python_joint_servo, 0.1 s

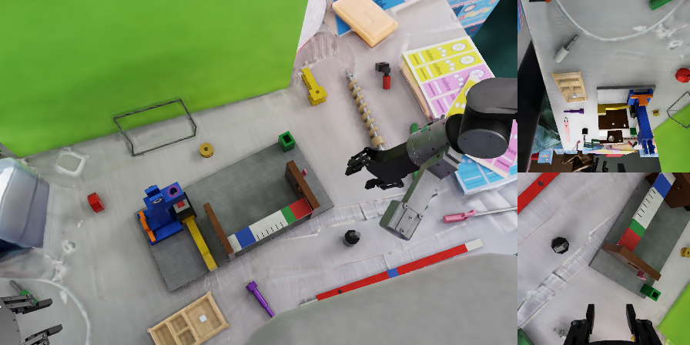R joints 89 76 -126 -118 -11 -5 34, 314 -197 147, 18 39 -90, 67 62 41, 38. L joints -79 104 106 -103 139 15 65, 240 337 242, 10 -71 -69, 99 14 0, 32. Camera 117 64 928, 32 -11 -94, -32 -95 0
right.servo_j([1.550, 1.326, -2.191, -2.051, -0.199, -0.085, 0.597])
right.gripper.move(0.038)
left.servo_j([-1.373, 1.817, 1.852, -1.789, 2.433, 0.260, 1.138])
left.gripper.move(0.032)

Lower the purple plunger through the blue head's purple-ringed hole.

right.servo_j([1.507, 1.228, -2.169, -1.953, -0.019, -0.109, 0.548])
left.servo_j([-1.374, 1.820, 1.850, -1.794, 2.433, 0.261, 1.138])
left.gripper.move(0.034)
